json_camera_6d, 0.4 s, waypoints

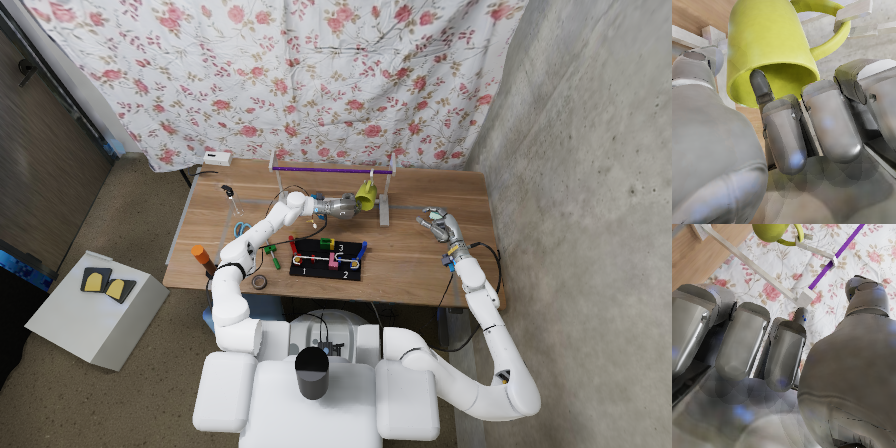R 305 -27 1263, -84 -25 47, -53 53 -66, 43, tips -65 -135 237, -61 -188 238, -29 -143 139, -8 -144 135, 11 -149 126. L 78 -98 1521, 40 -57 72, 91 16 -38, 27, tips -64 148 220, -63 185 221, -33 154 124, -12 156 120, 8 162 113. Camera 1420, 0 -51 -86
{"right": {"position": [0.305, -0.027, 1.263], "rotation": [0.085, 0.810, 0.580, -0.530, 0.530, -0.662], "gripper": 0.043, "thumb": [-0.065, -0.135, 0.237], "index": [-0.061, -0.188, 0.238], "middle": [-0.029, -0.143, 0.139], "ring": [-0.008, -0.144, 0.135], "little": [0.011, -0.149, 0.126]}, "left": {"position": [0.078, -0.098, 1.521], "rotation": [-0.099, -0.805, -0.585, 0.910, 0.164, -0.379], "gripper": 0.027, "thumb": [-0.064, 0.148, 0.220], "index": [-0.063, 0.185, 0.221], "middle": [-0.033, 0.154, 0.124], "ring": [-0.012, 0.156, 0.120], "little": [0.008, 0.162, 0.113]}}

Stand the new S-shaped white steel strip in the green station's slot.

{"right": {"position": [0.305, -0.027, 1.263], "rotation": [0.085, 0.810, 0.581, -0.531, 0.530, -0.661], "gripper": 0.045, "thumb": [-0.065, -0.135, 0.237], "index": [-0.061, -0.188, 0.238], "middle": [-0.029, -0.143, 0.139], "ring": [-0.008, -0.144, 0.134], "little": [0.011, -0.149, 0.126]}, "left": {"position": [0.060, -0.072, 1.494], "rotation": [-0.145, -0.835, -0.531, 0.916, 0.089, -0.391], "gripper": 0.030, "thumb": [-0.064, 0.149, 0.220], "index": [-0.062, 0.184, 0.221], "middle": [-0.033, 0.154, 0.124], "ring": [-0.012, 0.156, 0.120], "little": [0.008, 0.162, 0.113]}}
